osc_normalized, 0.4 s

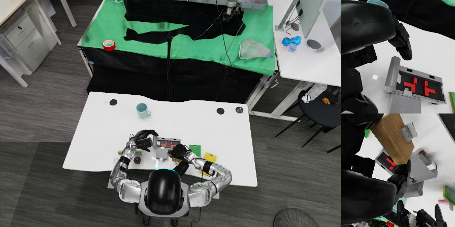R 238 -58 88, -9 -6 -99, 39 92 -9, 73, tips -13 41 132, -14 127 131, -48 45 63. L 326 91 116, -17 -61 -78, -92 38 -9, 90, tips 0 -32 132, -3 -138 131, -40 -46 63. Camera -133 -16 1255, 51 1 -86, 5 -100 2

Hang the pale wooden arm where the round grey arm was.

[0.169, -0.052, 0.057, -0.037, -0.004, -0.464, 0.41, 0.000, 0.000, 0.000, 0.000, 0.000, 0.000, 0.000, 0.000, 0.000, -0.088, -0.002, -0.003, -0.281, 0.033, -0.161, -0.90, 0.000, 0.000, 0.000, 0.000, 0.000, 0.000, 0.000, 0.000, 0.000]
